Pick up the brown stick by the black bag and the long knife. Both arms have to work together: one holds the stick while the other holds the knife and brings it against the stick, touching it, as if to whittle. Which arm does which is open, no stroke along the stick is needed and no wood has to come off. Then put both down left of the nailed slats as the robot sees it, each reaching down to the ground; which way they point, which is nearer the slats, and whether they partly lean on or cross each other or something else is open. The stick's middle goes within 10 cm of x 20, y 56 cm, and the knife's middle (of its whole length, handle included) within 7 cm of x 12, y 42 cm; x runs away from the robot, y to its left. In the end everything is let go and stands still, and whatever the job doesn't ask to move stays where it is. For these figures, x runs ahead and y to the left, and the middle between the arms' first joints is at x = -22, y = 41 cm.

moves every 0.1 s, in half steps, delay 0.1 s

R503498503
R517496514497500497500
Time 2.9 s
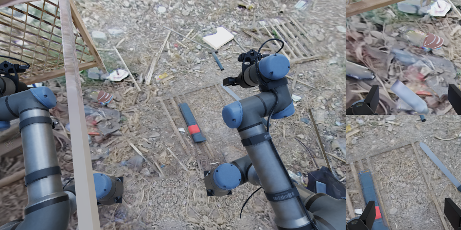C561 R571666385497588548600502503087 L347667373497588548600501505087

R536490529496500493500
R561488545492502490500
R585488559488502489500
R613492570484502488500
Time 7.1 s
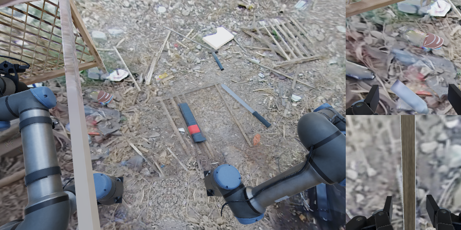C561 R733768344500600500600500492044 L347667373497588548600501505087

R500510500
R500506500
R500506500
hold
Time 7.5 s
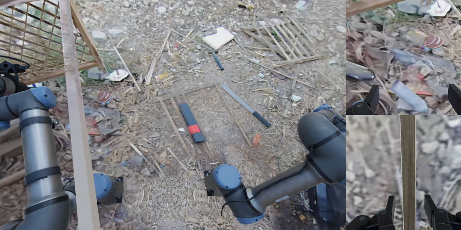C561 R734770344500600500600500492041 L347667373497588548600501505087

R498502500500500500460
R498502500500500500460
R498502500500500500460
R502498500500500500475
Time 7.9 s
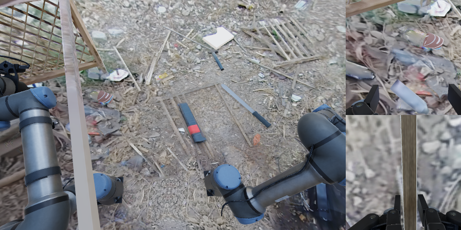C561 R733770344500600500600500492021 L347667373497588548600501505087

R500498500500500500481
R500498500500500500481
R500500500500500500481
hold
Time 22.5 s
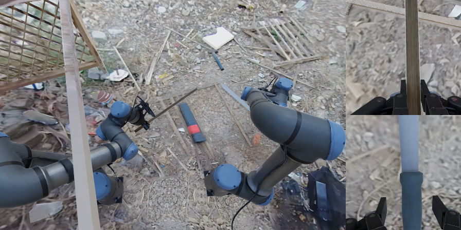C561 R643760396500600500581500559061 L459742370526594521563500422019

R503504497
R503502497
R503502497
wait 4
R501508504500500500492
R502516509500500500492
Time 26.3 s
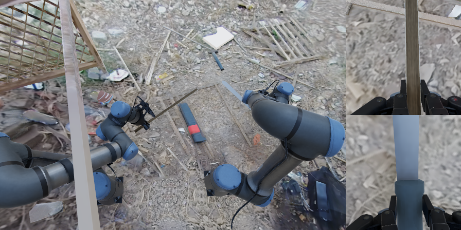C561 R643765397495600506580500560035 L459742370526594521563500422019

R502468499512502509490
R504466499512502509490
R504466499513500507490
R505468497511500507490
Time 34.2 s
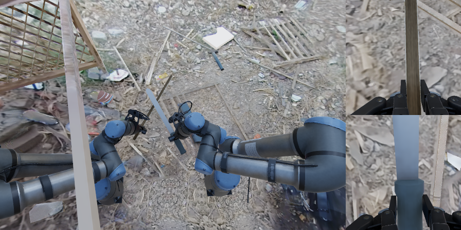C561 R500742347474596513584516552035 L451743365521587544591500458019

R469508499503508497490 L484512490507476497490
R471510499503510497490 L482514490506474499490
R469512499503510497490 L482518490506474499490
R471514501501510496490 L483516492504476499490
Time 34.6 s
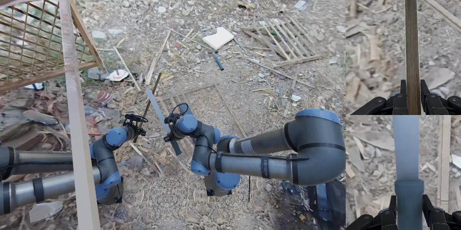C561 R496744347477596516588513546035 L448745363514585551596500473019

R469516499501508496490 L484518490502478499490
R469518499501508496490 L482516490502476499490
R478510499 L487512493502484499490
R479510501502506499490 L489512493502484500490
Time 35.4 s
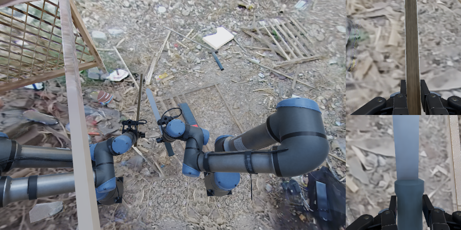C561 R487749347482597519593510536035 L442751360500584555600500499019

R476514498499506498490 L489512493500484500490
R471518499499508498490 L485518492500478500490
R478510499499506498490 L491510494500484500490
R480512499498506500490 L493512496500486500490
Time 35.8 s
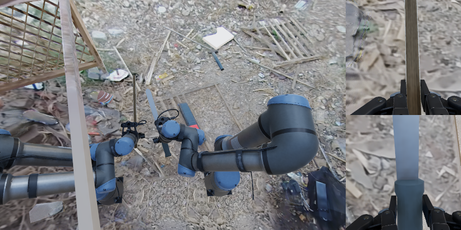C561 R484752347484597519594509532035 L440753358494584554599500510019

R478516499496506499490 L493514494500486500490
R476520498494506499490 L491518494500484500490
R480520499493506496490 L491520494498486500490
R482522500492506498490 L495522497498490500490
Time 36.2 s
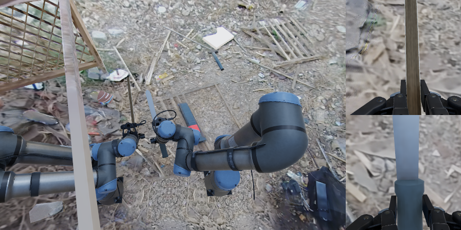C561 R480755347486598517596509528035 L439756358490584553598500519019

R487518501492504498490 L496518499498492500490
R490518500492502498490 L498518500496496499490
R494518501490502498490 L498518500494498499490
R496520499492502498490 L500518500
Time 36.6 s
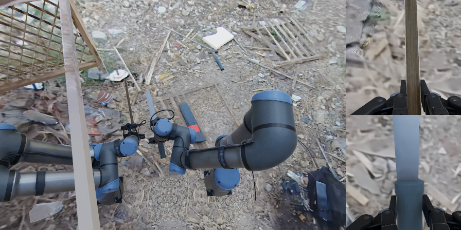C561 R478759347488598512596509525035 L439759357488585551597500523019

R498516501492500498490 L498518500496498499490
R498516500492500498490 L498518500494498499490
R498516500492500498490 L498518500494500499490
R498512500 L498512500
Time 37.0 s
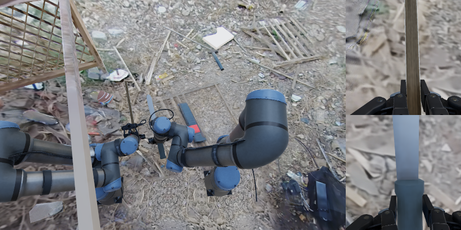C561 R478762347489599507597509524035 L439762357488587548597500524019

R498510501496500499490 L498510500496500499490
R498510501494500499490 L498510500
R498512500494500499490 L498512500494498499490
R498510500496500499490 L500510498
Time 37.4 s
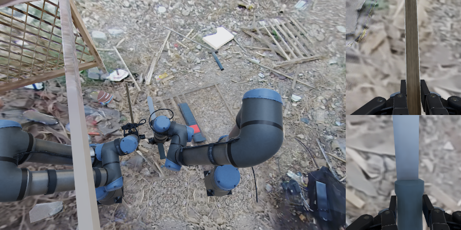C561 R478764347490599504597509524035 L438764357489588546597500524019

R500510500496500499490 L498510500
R500508500 L500506500
R498506501 L500506500498500500490
R498506501498500500490 L500506500496500499490
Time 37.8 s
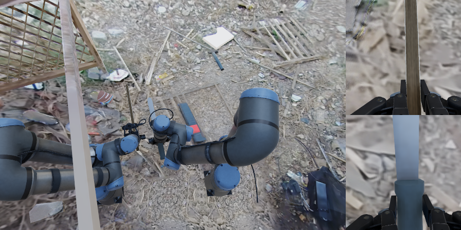C561 R478766346491600502597509524035 L439765357489589545597500524019

R498506500 L498506500
R498506500496500499490 L500506500
R498506500 L500504500498500500490
R500506502 L500506500
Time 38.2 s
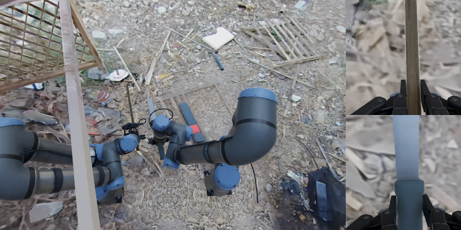C561 R477767346491600500597509523035 L438766357489589544597500524019

R500504500498500500490 L498504500496500499490
R500506500 L500506500
R500506500 L498506500
R500506502 L500506500498500500490
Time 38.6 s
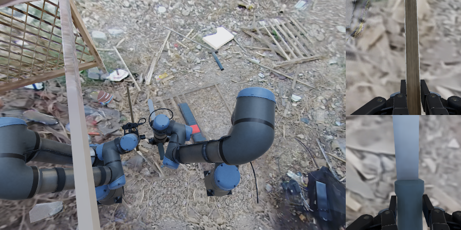C561 R478768346491600499597509523035 L438767357490590542597500524019

R500506502498500500490 L498504500496500499490
R500506500 L500504500
R500504500 L502504500
R498504500 L500504500498500500490
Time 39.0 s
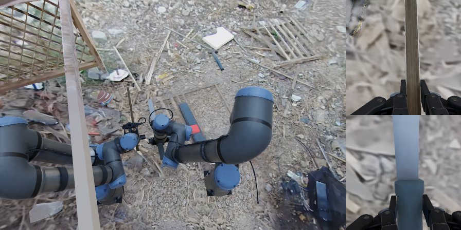C561 R478769346491600498597509523035 L438768357490591541597500523019

hold
hold
hold
hold
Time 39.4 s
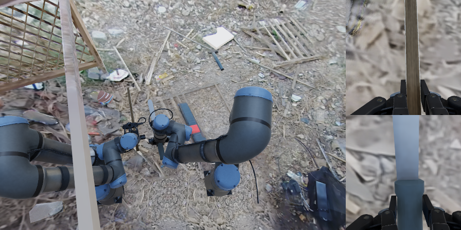C561 R477769347491600498597509523035 L438768357490591540597501523019

R500500500500498500520 L500500500500500498521
R500498500500498500520 L500500500500500500521
R500498500500500500520 L500500498500500500521
R500498500500500500514 L500498498500500500513
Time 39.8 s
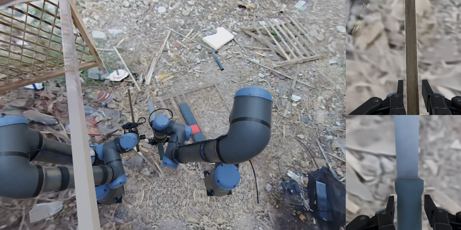C561 R477769346491600498597509524048 L438768357490591540597500523032

R500492500 L503494497
R500488500 L501490496
R500480500 L502484492
R500476500 L504478491
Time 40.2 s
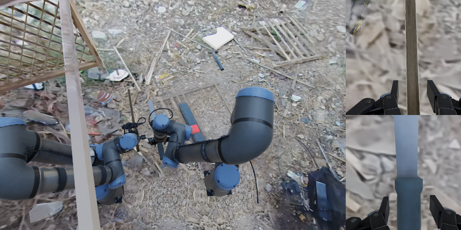C561 R478768346491600498597509524055 L438767356490591540597500523040

R498470500 L505472489
R498470500 L505472489
R498468500500500500514 L505470489500500500514
R500468500500500500514 L505472489500500500514
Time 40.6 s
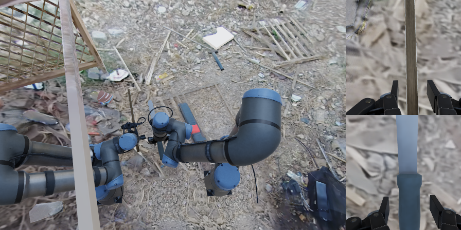C561 R477762346491600498597509524055 L439762354490591540597500523040

R500468500500500500514 L505470489500500500513
R500470500 L505472489
R500468500 L505470489
R500468500 L505472489
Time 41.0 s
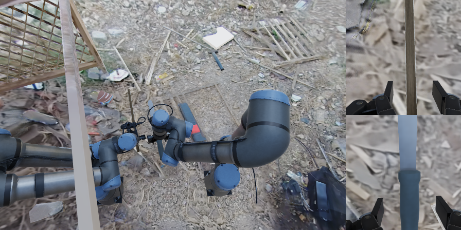C561 R477757346491600498597509524069 L439758352490591540597500523053

R500472500 L503474488
R500476500 L504478491
R500486500 L503486495
R498492500 L502494499
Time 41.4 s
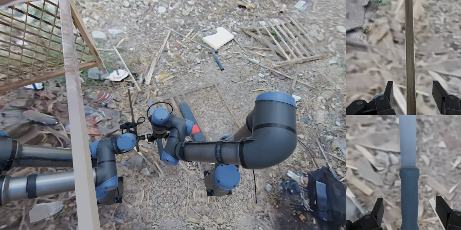C561 R477753347491600498597509524069 L440753350490591540597500523053

hold
hold
hold
hold
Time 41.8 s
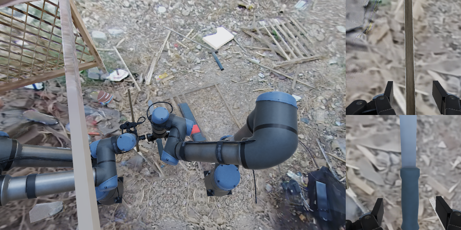C561 R477752347491600498597509524069 L440753350490591540597500523053

hold
hold
hold
hold
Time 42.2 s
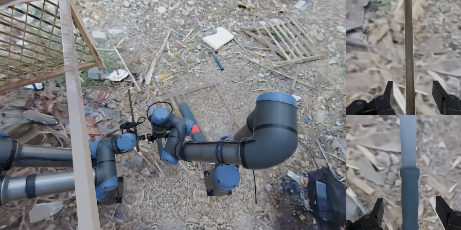C561 R477752347491600498597509524069 L440753350490591540597500523053

hold
hold
hold
hold
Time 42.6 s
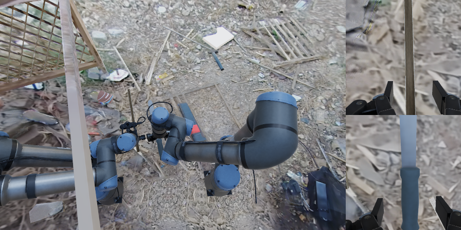C561 R477752346491600498597509524069 L440753350490591540597500523053

done
